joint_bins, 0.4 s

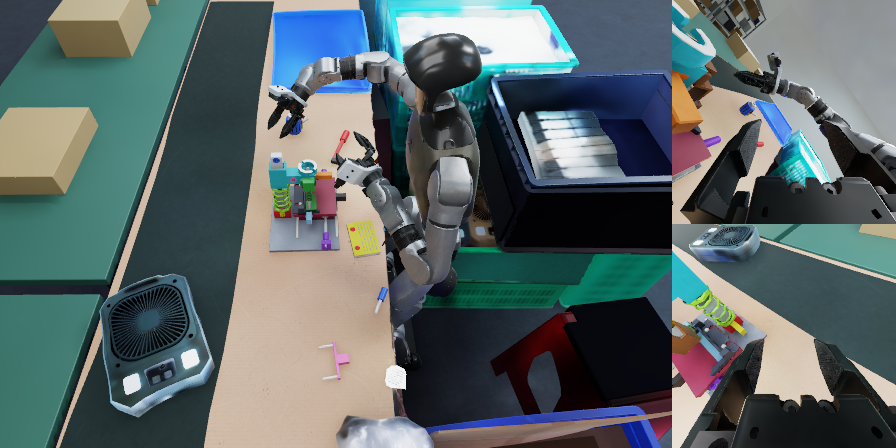R joints -54 -73 45 28 65 25 44, 376 -231 133, 60 54 -59, 60 -79 -12, 54. L joints -17 32 -52 -39 -79 1 9, 192 -88 201, 46 -87 16, -56 -15 82, 69. Camera 260 737 948, -3 -61 -79, -100 5 0

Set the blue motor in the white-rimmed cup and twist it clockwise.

130 118 124 129 146 162 88 192 128 128 128 128 128 128 128 217
